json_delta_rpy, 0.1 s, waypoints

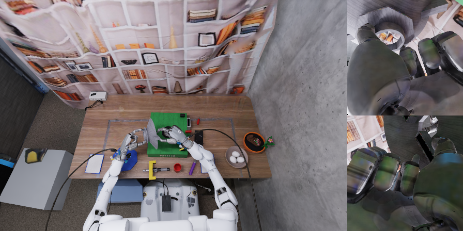R 501 65 273, 12 93 -34, -76 -13 -63, 34, tips -52 -141 232, -48 -182 231, -19 -137 132, 1 -142 128, 18 -151 119. L 507 161 237, 28 -94 -18, 95 25 18, 63, tips -86 129 223, -88 207 222, -42 139 132, -21 145 131, -2 149 119. Camera 58 -13 1304, 49 -2 -87, -1 -100 1

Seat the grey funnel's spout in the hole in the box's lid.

{"right": {"position": {"x": 2.3, "y": 21.2, "z": -4.8}, "rotation": {"roll": 0.4, "pitch": 0.8, "yaw": -0.4}, "grip": 0.38, "thumb": {"thumb_x": 0.4, "thumb_y": -0.9, "thumb_z": -0.2}, "index": {"index_x": 0.4, "index_y": 1.2, "index_z": -0.3}, "middle": {"middle_x": 0.0, "middle_y": -0.1, "middle_z": -0.1}}, "left": {"position": {"x": -0.3, "y": 0.0, "z": -0.1}, "rotation": {"roll": 0.2, "pitch": 0.0, "yaw": -0.2}, "grip": 0.21, "thumb": {"thumb_x": -0.1, "thumb_y": -0.4, "thumb_z": 0.0}, "index": {"index_x": 0.0, "index_y": -0.1, "index_z": 0.0}}}
